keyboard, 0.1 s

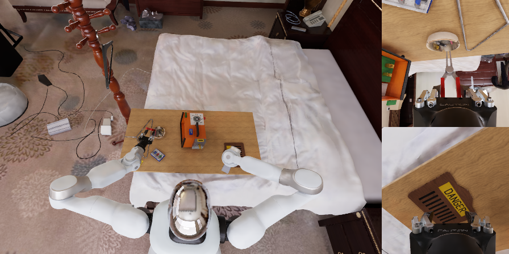R 306 1205 543, 25 86 43, -86 0 51, 69. L -243 1154 703, 24 30 92, -96 -2 26, 42. Camera 1411, 2 84 54, 100 -2 0

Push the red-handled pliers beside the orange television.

L> d1 r3 x1
